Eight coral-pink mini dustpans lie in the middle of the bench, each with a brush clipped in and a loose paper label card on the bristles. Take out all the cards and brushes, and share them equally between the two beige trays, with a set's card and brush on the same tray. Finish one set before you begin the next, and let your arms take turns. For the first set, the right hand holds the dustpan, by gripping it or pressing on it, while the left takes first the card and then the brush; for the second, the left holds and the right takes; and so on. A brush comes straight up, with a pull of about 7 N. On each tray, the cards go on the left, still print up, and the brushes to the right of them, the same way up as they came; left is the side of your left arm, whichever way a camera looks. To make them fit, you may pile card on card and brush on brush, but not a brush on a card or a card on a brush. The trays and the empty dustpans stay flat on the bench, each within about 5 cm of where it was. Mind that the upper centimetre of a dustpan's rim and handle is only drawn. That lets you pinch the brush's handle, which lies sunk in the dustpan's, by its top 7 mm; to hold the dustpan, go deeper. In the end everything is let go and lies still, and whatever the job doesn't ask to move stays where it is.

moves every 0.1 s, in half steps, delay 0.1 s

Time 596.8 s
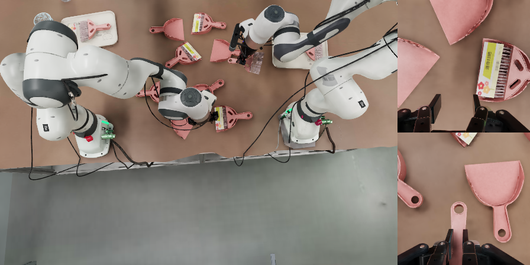C578 R548770401479598506526500597017e656641374 L507777321517599501597483517051e406637322

R580486533499488510490 L517512492503512503500
R580486533499488510490 L505510495503508505500
R582486533501488511490 L501508496503508505500
R583488531501488513490e624576437 L501508496503506505500
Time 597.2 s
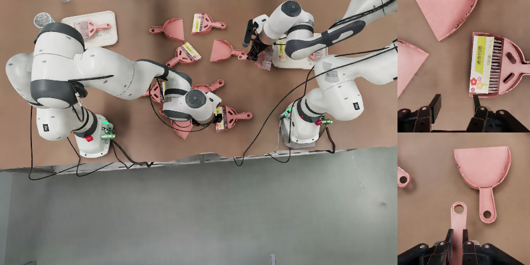C578 R563771407476597505522501598017e673647368 L510778320516599501598484512051e409639322

R585490530501488513490e620580427 L501506496501506502500
R585492530500488515490 L501506496
R581492529500488515490 L500504498
R583492530502490515490
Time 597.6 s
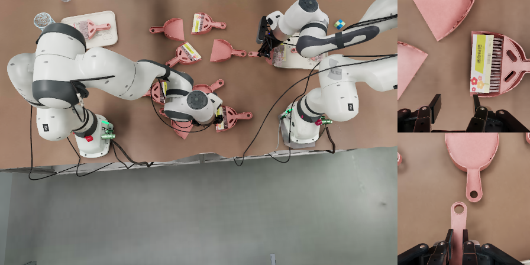C578 R577772412473596504519502598017e685655358 L510779319515599501598485510051e410640322

R584492528502490515490
R584494528503488513490e574584403
R586494526503488513490e568586402
R584494528502488515490
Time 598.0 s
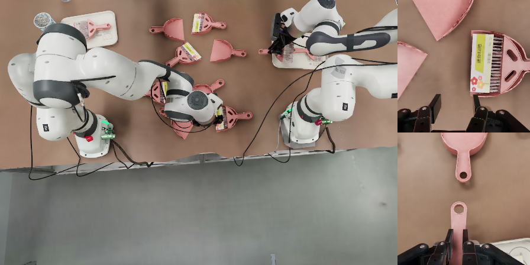C578 R589773415470595503517502599017e694661347 L510779319515599501598485509051e410640322

R585492530504490516490
R587494532504490516490
R589494533504490516490
R587494531502490515490
